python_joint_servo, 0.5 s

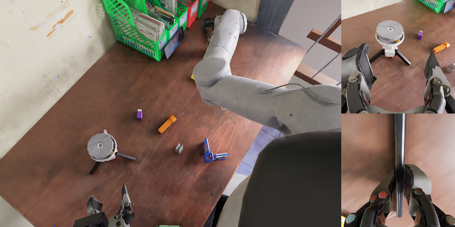R joints -23 -70 -166 -65 -161 -32 58, 258 -705 14, 14 -22 -97, -84 -54 0, 11. L joints 0 -36 32 -122 11 18 20, 392 22 248, 58 -78 -25, -79 -61 10, 73. Camera 229 -14 903, 12 -34 -93, -94 -34 0
right.servo_j([-0.406, -1.223, -2.905, -1.133, -2.814, -0.565, 1.007])
right.gripper.move(0.011)
left.servo_j([0.004, -0.623, 0.550, -2.128, 0.193, 0.306, 0.348])
left.gripper.move(0.073)

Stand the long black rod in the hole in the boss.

right.servo_j([-0.311, -1.252, -2.958, -1.264, -2.833, -0.629, 1.096])
right.gripper.move(0.000)
left.gripper.move(0.074)
